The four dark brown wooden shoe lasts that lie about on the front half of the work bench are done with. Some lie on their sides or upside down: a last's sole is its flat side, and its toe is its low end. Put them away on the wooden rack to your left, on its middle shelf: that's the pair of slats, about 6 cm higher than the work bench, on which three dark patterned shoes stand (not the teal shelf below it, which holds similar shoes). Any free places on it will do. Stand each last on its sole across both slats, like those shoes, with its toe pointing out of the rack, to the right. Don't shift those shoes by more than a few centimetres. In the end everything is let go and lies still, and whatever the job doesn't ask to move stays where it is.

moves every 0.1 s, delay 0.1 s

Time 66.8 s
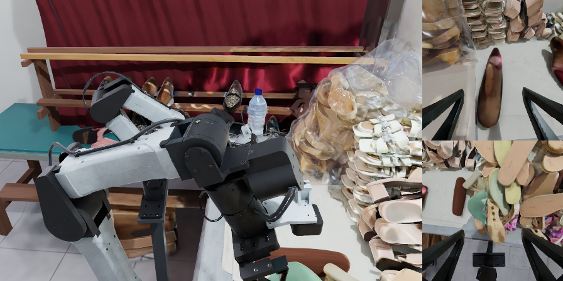C532 R521619344545589504503503400098 L532666471585552488486500401097

L510509499500503500500
L520518499500506500500
L529527497500509500500
L535525497500511498500
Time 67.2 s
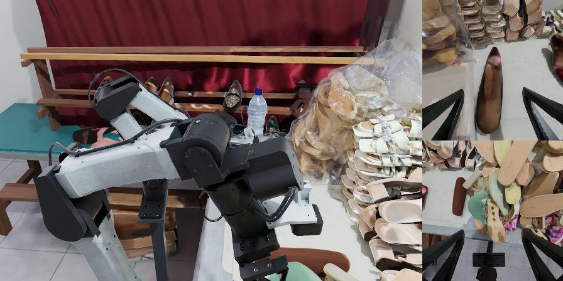C532 R521619344545589504503503400098 L534671470583554485483499402097

L531508499501509494500
L535498500501507490500
L534500499501506490500
L528509498501504494500
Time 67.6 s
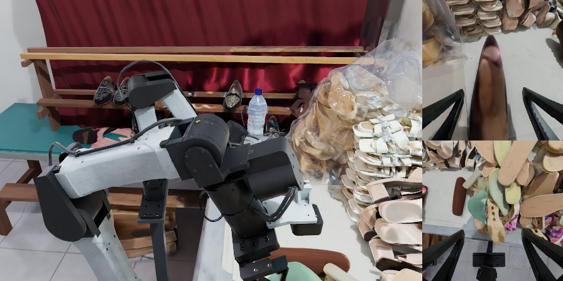C532 R521619344545589504503503400098 L542680469580555477474498403097

L522511497501503496500
L516502498501502495500
L513496499500501495500
L510494499500501496483
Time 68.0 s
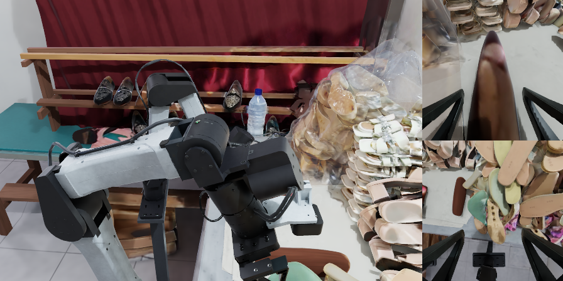C532 R521619344545589504503503400098 L546684469581554476473499404097

L508496499500501498483
L506498499500501499490
L505499499
L503501499
